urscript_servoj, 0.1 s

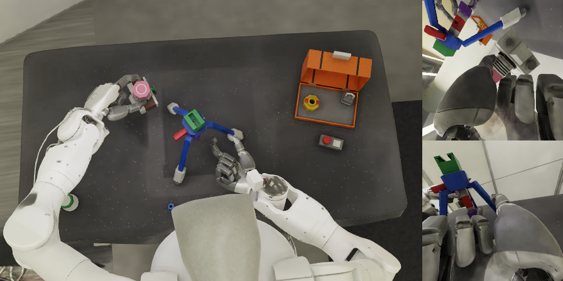R joints 9 -39 46 108 54 -9 -3, 426 -40 139, 84 30 46, 5 -87 48, 35, tips -49 -75 197, -46 -116 195, -23 -77 97, -4 -81 91, 15 -88 82. L joints 76 -51 -8 69 -54 -8 21, 578 183 165, 16 -82 -55, 99 13 11, 43, tips -47 72 199, -46 127 199, -21 75 100, -1 76 94, 18 83 84. Camera 75 26 1538, 24 -2 -97, -10 -100 0
servoj([0.1541, -0.6748, 0.8049, 1.8894, 0.9349, -0.1527, -0.0581]) # right
rq_move(161) # right
set_thumb([-0.049, -0.075, 0.197]) # right
set_index([-0.046, -0.116, 0.195]) # right
set_middle([-0.023, -0.077, 0.097]) # right
set_ring([-0.004, -0.081, 0.091]) # right
set_little([0.015, -0.088, 0.082]) # right
servoj([1.3301, -0.8902, -0.1479, 1.2104, -0.9455, -0.1404, 0.3749]) # left
rq_move(143) # left
set_thumb([-0.047, 0.072, 0.199]) # left
set_index([-0.046, 0.127, 0.199]) # left
set_middle([-0.021, 0.075, 0.100]) # left
set_ring([-0.001, 0.076, 0.094]) # left
set_little([0.018, 0.083, 0.084]) # left

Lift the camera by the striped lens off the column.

rq_move(155) # right
set_thumb([-0.049, -0.076, 0.197]) # right
servoj([1.3055, -0.9054, -0.1400, 1.2094, -0.9330, -0.1570, 0.3728]) # left
rq_move(176) # left
